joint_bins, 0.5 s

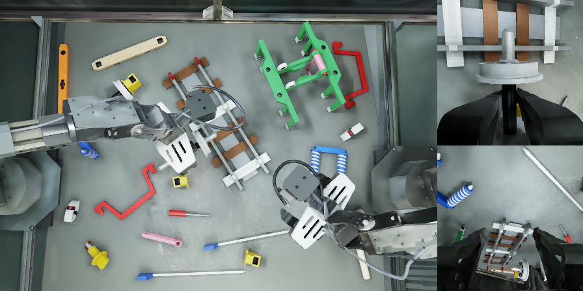R joints 17 -16 44 -27 50 75, -21 -169 108, 25 32 -91, -76 65 2, 67. L joints 19 7 24 -21 42 -3, 79 59 84, -13 -37 -92, -81 -49 31, 10. Camera -4 0 845, 13 -1 -99, 1 -100 1

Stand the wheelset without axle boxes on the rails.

128 128 128 128 128 128 255 126 163 89 78 132 151 0
